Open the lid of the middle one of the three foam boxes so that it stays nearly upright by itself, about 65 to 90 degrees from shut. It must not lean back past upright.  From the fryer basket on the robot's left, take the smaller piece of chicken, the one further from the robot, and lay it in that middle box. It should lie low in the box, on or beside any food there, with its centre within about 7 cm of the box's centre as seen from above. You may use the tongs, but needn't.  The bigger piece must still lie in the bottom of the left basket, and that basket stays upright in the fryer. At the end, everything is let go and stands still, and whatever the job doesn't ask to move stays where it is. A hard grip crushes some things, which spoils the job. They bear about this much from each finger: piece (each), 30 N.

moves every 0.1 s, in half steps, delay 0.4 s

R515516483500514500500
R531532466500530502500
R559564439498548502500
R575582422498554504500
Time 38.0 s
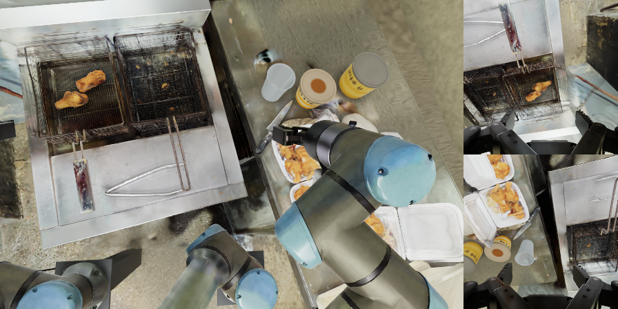C573 R560637303501588548400503496088 L405640298496589546400497497087

R586600409498562502500
R584602409500566502500
R582606410498570502500
R582608410498570504500
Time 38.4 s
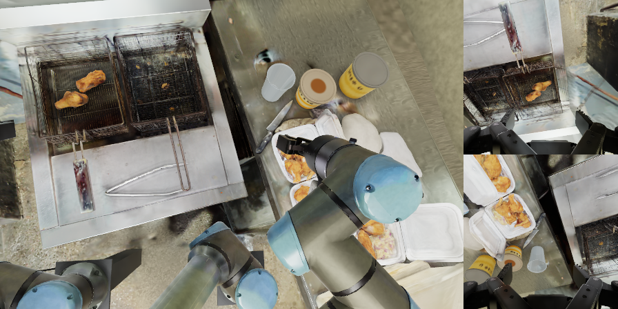C573 R571649291513588545404501526088 L405640298496589546400497497087

R577610416498570504500
R573610420498568504500
R560596433498564504500
R549584444498560504500
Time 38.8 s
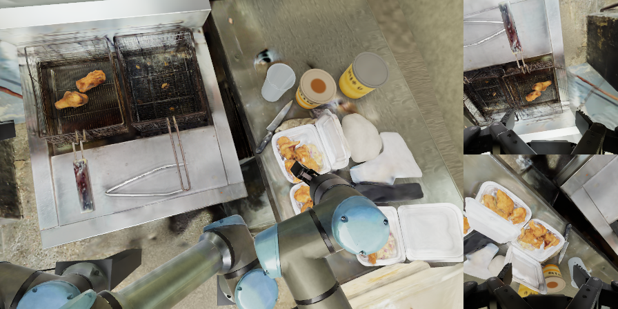C573 R584666276528589536421501561088 L405640298496589546400497497087

R533560463500552502500
R522544474500544502500
R511520489500526500500
R504510496500510502500
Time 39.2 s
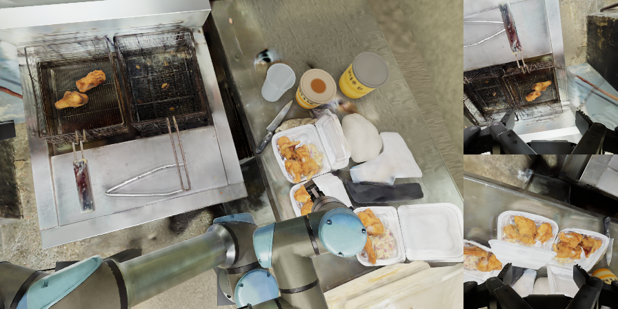C573 R597686262539590519456500590088 L405640298496589546400497497087

hold
hold
hold
hold
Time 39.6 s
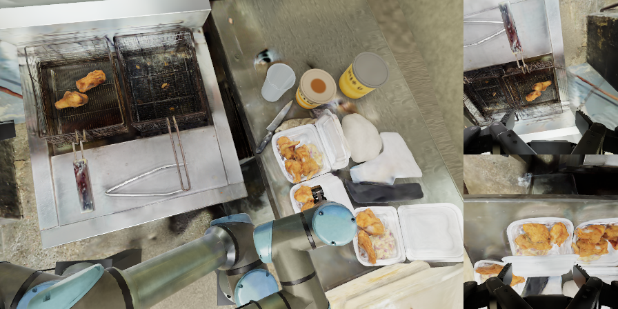C573 R599690260541590512471500596088 L405640298496589546400497497087

R500520500
R500544500
R500576500
R502590500
R510598503
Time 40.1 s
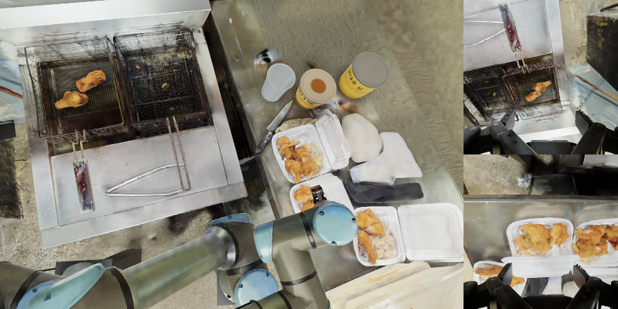C573 R599691260540591513471500596088 L405640298496589546400497497087

R516596503
R535562511
R551530514
R559478519
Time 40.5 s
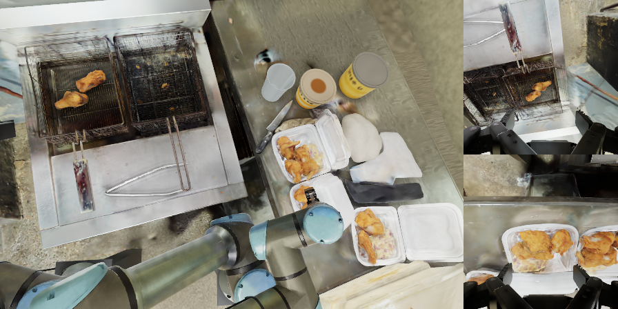C573 R600706260540591513471500596088 L405640298496589546400497497087

R557446517
R561428519
R565434519
R572446522
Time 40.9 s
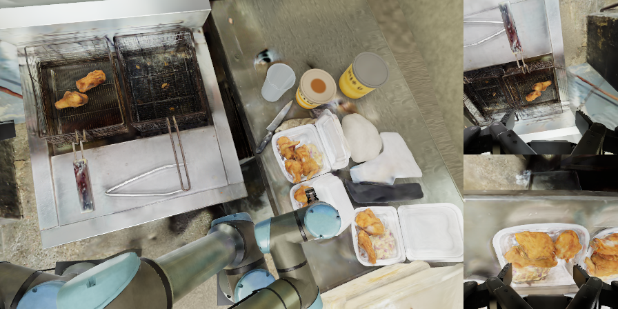C573 R608713262540591513471500596088 L405640298496589546400497497087

R576452522
R572468522
R567474520
R549484514
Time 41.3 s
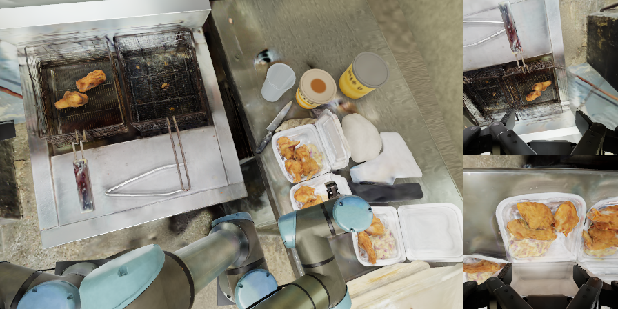C573 R620700266540591513471500596088 L405640298496589546400497497087

R537488511
R516496505
R508498503
hold
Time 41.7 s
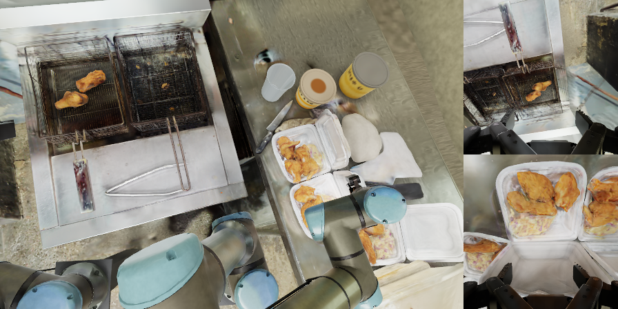C573 R632695270540591513471500596088 L405640298496589546400497497087

hold
R474492496500500500479
R451482490500500500479
R402474496500500500479
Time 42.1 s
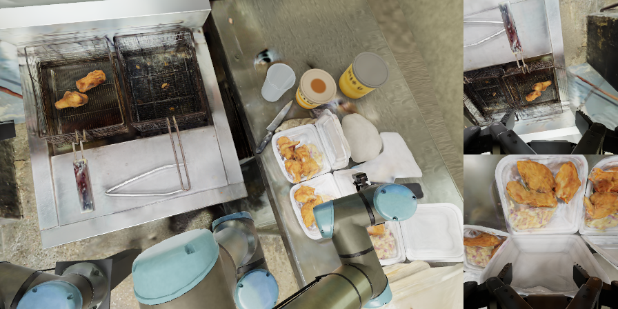C573 R634694271540591513471500596088 L405640298496589546400497497087

R373472506498500500495
R350474524
R351478534498498502500
R352484548498494506500
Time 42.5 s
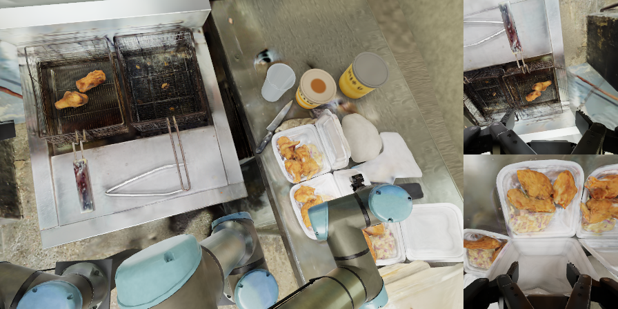C573 R626692270540591513471500596067 L405640298496589546400497497087

R353486554497492508500
R357488560497492508500
R358490565497494508500
R360492569497492508500
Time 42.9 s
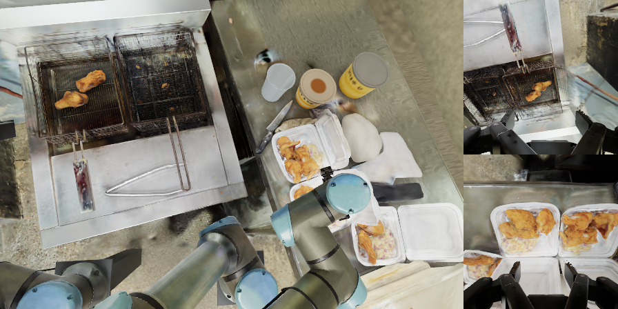C573 R599687275539591512469500595067 L405640298496589546400497497087

R360494571497492508500
R362496573495492508500
R361496577495492510500
R363496577495490510500
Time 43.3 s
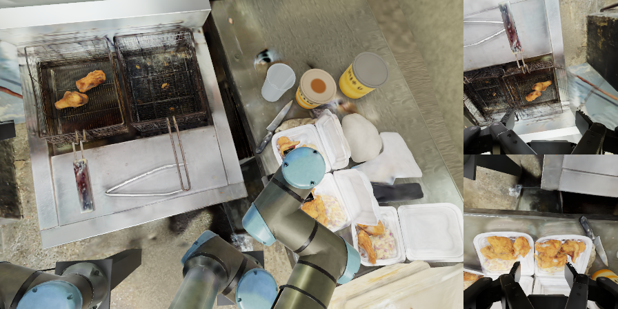C573 R572685287533594512465500594067 L405640298496589546400497497087

R363496577497490510500
R363498579495490510500
R363500579495490510500
R365502581495490512500
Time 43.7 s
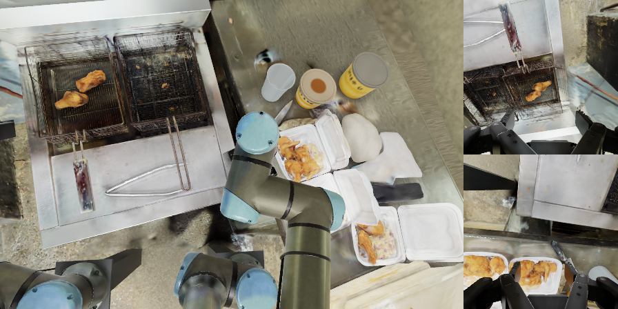C573 R546684301527596512459500591067 L405640298496589546400497497087

R365502579495490512500
R365504579495490512500
R365504579495490510500
R365506579497490510500
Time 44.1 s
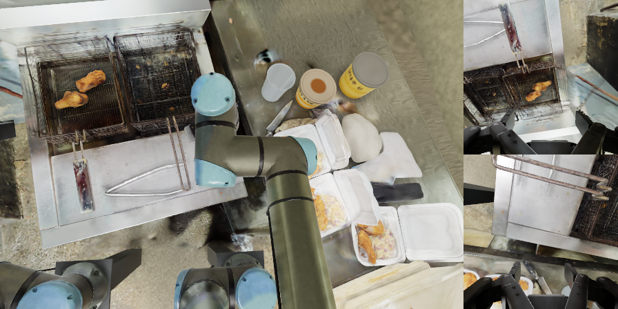C573 R521684316520597511453500589067 L405640298496589546400497497087

R365508581495490510500
R363512579495490510500
R365512579495490510500
R363516577497490510500
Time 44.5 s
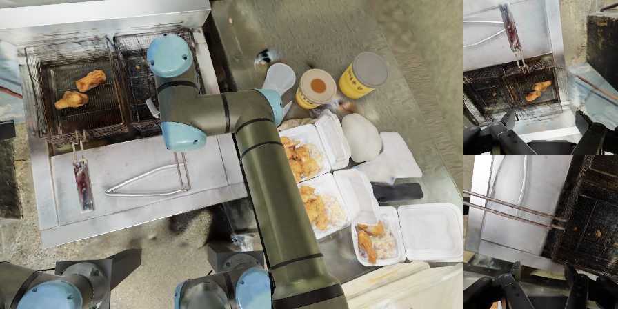C573 R493684333512599509447498585067 L405640298496589546400497497087

R365518577495490510500
R363524575495492508500
R366526573495492508500
R364538571497494508500
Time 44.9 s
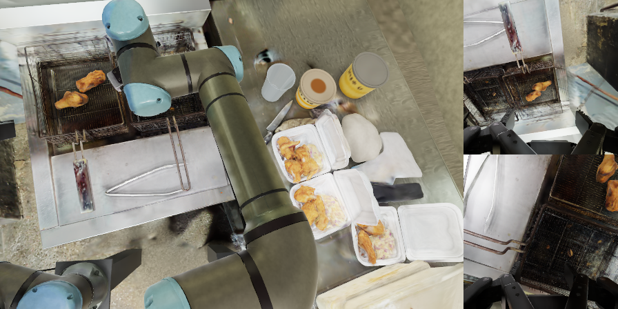C573 R468687348505600507442497581067 L405640298496589546400497497087

R366544571497494508500
R372562566498494506500
R376574562498494506500
R393594553
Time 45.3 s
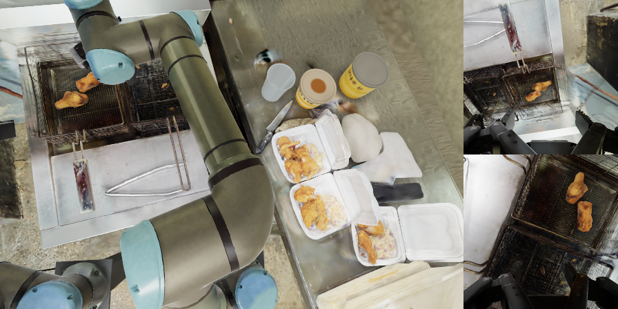C573 R443692362500600505438496579067 L405640298496589546400497497087

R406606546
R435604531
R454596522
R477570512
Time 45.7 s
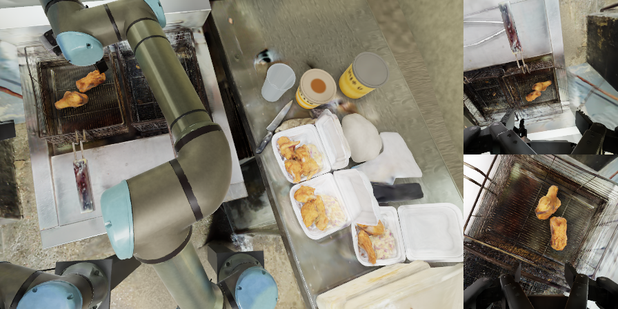C573 R423703372496600504436494577067 L405640298496589546400497497087

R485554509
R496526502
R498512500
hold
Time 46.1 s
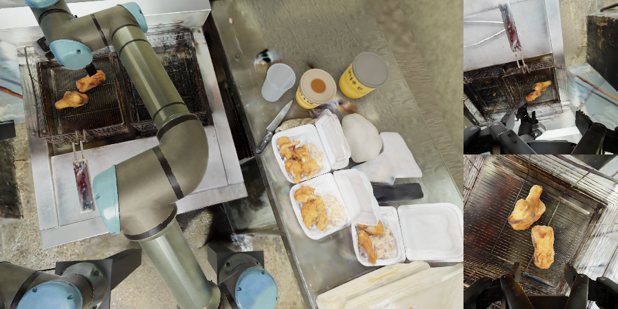C573 R413721377496600504436494577067 L405640298496589546400497497087

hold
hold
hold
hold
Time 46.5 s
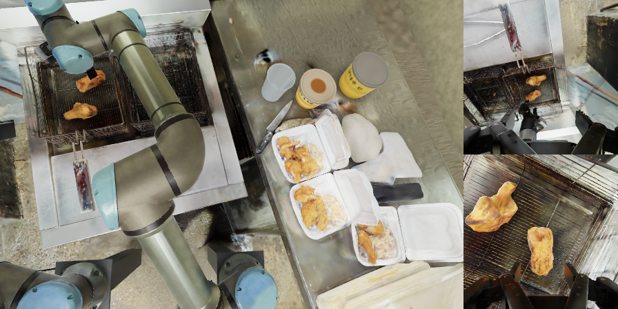C573 R413724378496600504436494577067 L405640298496589546400497497087

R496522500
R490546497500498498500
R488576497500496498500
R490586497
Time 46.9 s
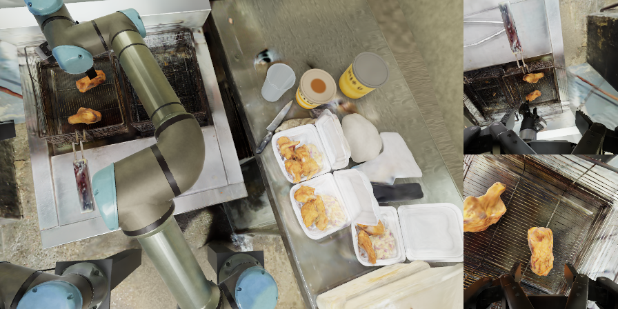C573 R413724378496600504436495577067 L405640298496589546400497497087

R496580500
R496570500
R498552500
R500540500
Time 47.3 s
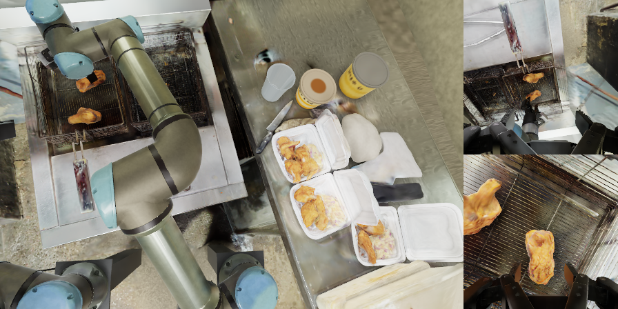C573 R411734377497600505435495576067 L405640298496589546400497497087

R502520500
R502512500
R500506500
R500504500
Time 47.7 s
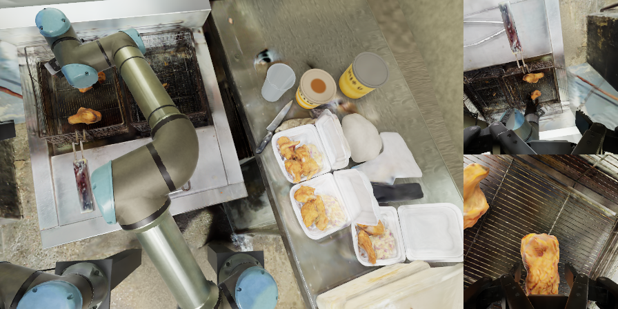C573 R410744378497600505435495576067 L405640298496589546400497497087

hold
hold
hold
R500502500500498500483
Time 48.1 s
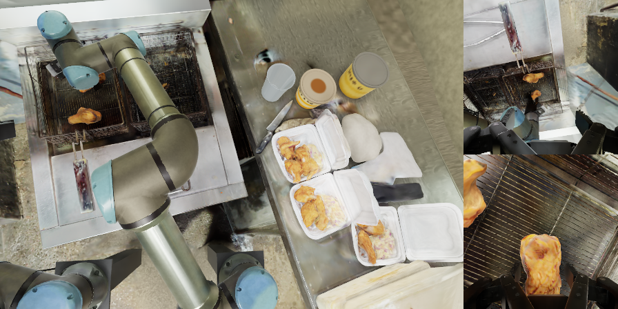C573 R410745378497600504435495576067 L405640298496589546400497497087

R500502500500498500483
R500502500500498500483
hold
hold
hold
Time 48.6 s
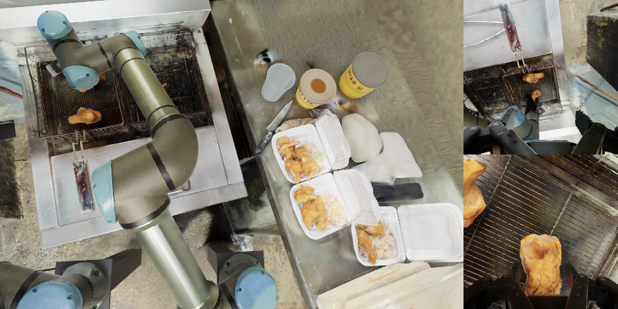C573 R410745377497600504434495575052 L405640298496589546400497497087

R502482500
R502464498
R502426498
R500400502
R500402502
R500420500
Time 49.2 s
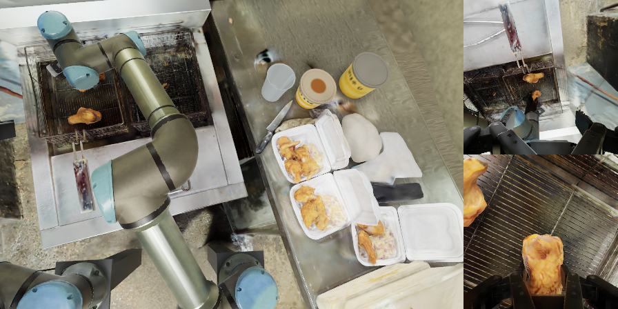C573 R411744377497600504434496575050 L405640298496589546400497497087

R500452500
R500474502
R500492502
R500494502
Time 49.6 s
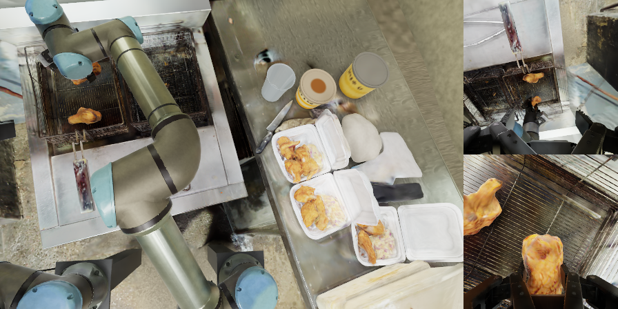C573 R411729377497600504434495575050 L405640298496589546400497497087

R500494502
R500494502
R500496500
hold
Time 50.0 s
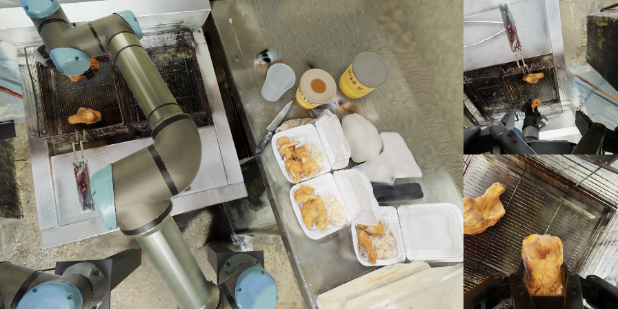C573 R411726377497600504434495575050 L405640298496589546400497497087

hold
hold
hold
R504474496
R509448493
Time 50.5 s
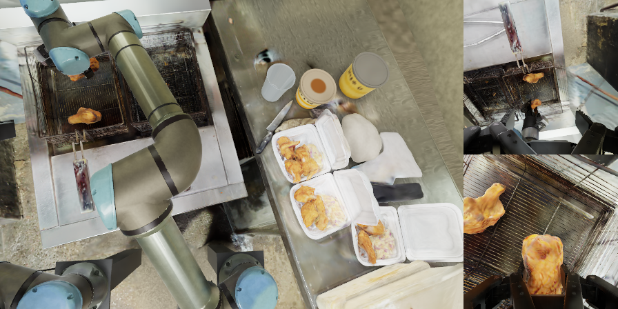C573 R411726377497600504434495575050 L405640298496589546400497497087

R530404480
R544378474
R574372460
R588386453
R611406443500502500500
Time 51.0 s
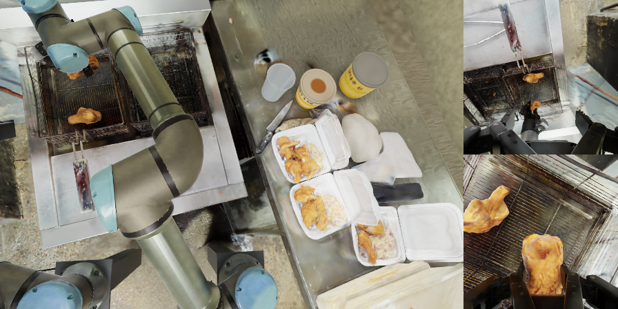C573 R414714375497600504434495575050 L405640298496589546400497497087

R617416439500504500500
R626434434500506500500
R628444432500506500500
R632458429500508500500
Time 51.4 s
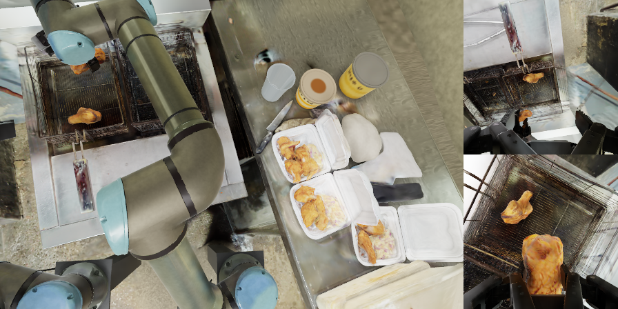C573 R428696367497600504434495575050 L405640298496589546400497497087

R634462427500508498500
R635470423500510498500
R635474423500510498500
R635480423500512498500
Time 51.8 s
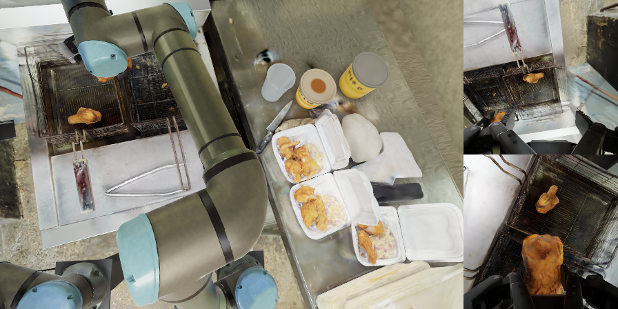C573 R452685355497600504437495578050 L405640298496589546400497497087

R635484423500512498500
R637488423500512498500
R637490423500512498500
R637492423500512496500
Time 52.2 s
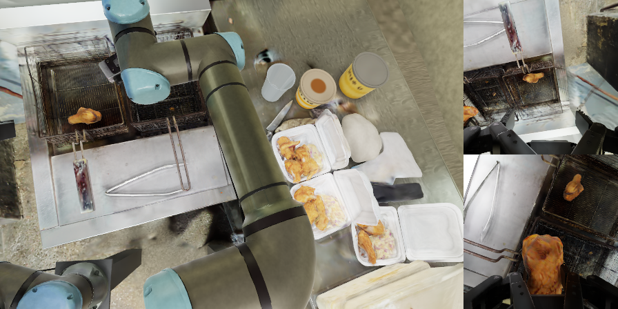C573 R477680340499600504443496582050 L405640298496589546400497497087

R635494421498512496500
R637498421498512496500
R637500421498512498500
R637502421500512498500
